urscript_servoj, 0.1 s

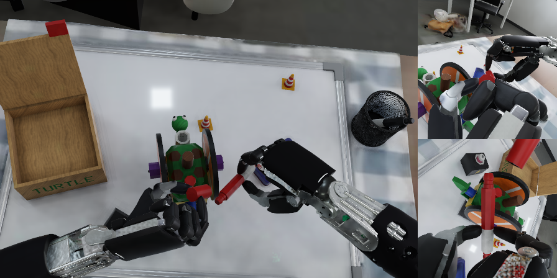R joints -75 -50 56 -98 5 14 17, 375 -16 180, 10 70 -71, 61 53 60, 14, tips 17 27 145, -1 65 139, -6 41 89, -15 37 86, -37 37 81. L joints -39 47 -34 -124 -112 10 14, 319 55 241, 70 -64 -31, -57 -76 29, 18, tips 40 25 134, 55 67 123, 45 47 85, 53 47 79, 68 35 63. Camera 133 65 881, 39 -3 -92, 12 -99 8
servoj([-1.3152, -0.8765, 0.9687, -1.7124, 0.0840, 0.2389, 0.2986]) # right
rq_move(217) # right
set_thumb([0.017, 0.027, 0.145]) # right
set_index([-0.001, 0.065, 0.139]) # right
set_middle([-0.006, 0.041, 0.089]) # right
set_ring([-0.015, 0.037, 0.086]) # right
set_little([-0.037, 0.037, 0.081]) # right
servoj([-0.6764, 0.8248, -0.5941, -2.1612, -1.9510, 0.1692, 0.2439]) # left
rq_move(208) # left
set_thumb([0.040, 0.025, 0.134]) # left
set_index([0.055, 0.067, 0.123]) # left
set_middle([0.045, 0.047, 0.085]) # left
set_ring([0.053, 0.047, 0.079]) # left
set_little([0.068, 0.035, 0.063]) # left

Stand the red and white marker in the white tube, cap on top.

servoj([-1.3252, -0.8509, 0.9504, -1.6901, 0.0308, 0.3151, 0.3342]) # right
rq_move(255) # right
servoj([-0.6422, 0.7813, -0.6447, -2.1471, -2.1947, 0.3066, 0.2400]) # left
rq_move(255) # left
